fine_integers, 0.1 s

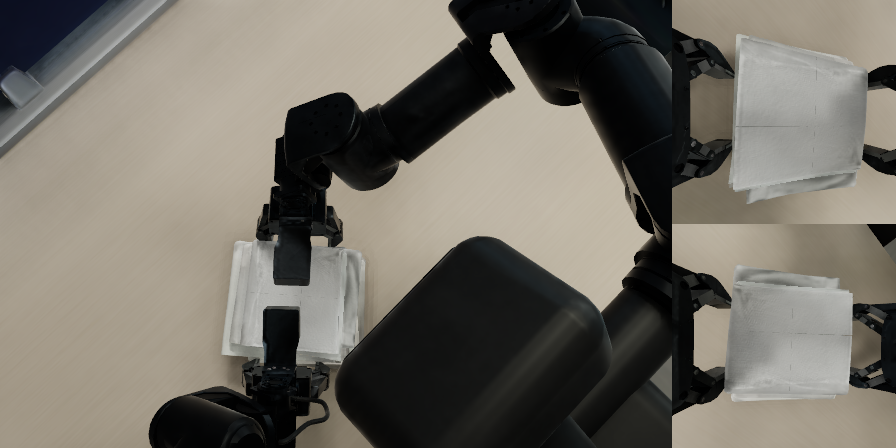R 310 -31 59, -19 20 -96, 73 69 0, 84. L 186 118 45, 19 -20 -96, -73 -68 0, 84. Camera 158 44 1168, 12 -12 -99, -70 -71 0
30994,-3059,5893,-11398,-26413,-1607,8366,18557,11832,4489,27605,-12012,3809,8378

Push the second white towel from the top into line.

30667,-2496,6098,-11394,-26434,-1632,8358,18543,11921,4436,27620,-12011,3821,8358
